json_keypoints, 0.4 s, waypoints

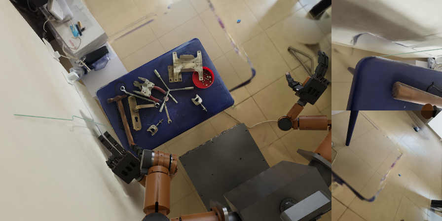R 332 -557 102, 78 -3 -63, 1 100 -4, 150, tips -94 -46 167, -184 -207 115, -160 -231 112, -37 -91 43, -19 -109 35. L 442 502 109, 58 -2 -82, 53 77 36, 151, tips -94 46 167, -184 208 115, -159 232 111, -37 91 42, -18 109 35. Camera 376 268 1474, 9 -5 -99, -49 -87 0
{"right": {"points": [239.4, -553.1, 177.8, 331.7, -641.5, 105.1, 333.1, -471.6, 99.0], "thumb": [-94.1, -45.6, 167.1], "index": [-184.2, -206.9, 115.0], "middle": [-160.3, -230.9, 111.6], "ring": [-37.5, -90.6, 42.6], "little": [-19.0, -109.2, 34.5]}, "left": {"points": [372.5, 504.0, 207.2, 487.4, 567.1, 139.8, 396.1, 436.1, 78.6], "thumb": [-94.2, 46.1, 166.9], "index": [-183.6, 208.0, 114.6], "middle": [-159.4, 231.5, 111.1], "ring": [-37.2, 90.7, 42.3], "little": [-18.5, 109.1, 34.9]}}

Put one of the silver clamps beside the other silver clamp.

{"right": {"index": [-183.5, -206.4, 115.8], "middle": [-160.1, -230.7, 111.8], "ring": [-37.6, -90.6, 42.4], "little": [-19.0, -109.2, 34.4]}, "left": {"points": [390.1, 403.2, 178.4, 492.9, 435.1, 77.8, 383.8, 303.7, 69.9], "index": [-183.7, 208.1, 114.5], "middle": [-159.1, 231.3, 111.4], "ring": [-37.3, 90.8, 42.0], "little": [-18.8, 109.3, 34.1]}}
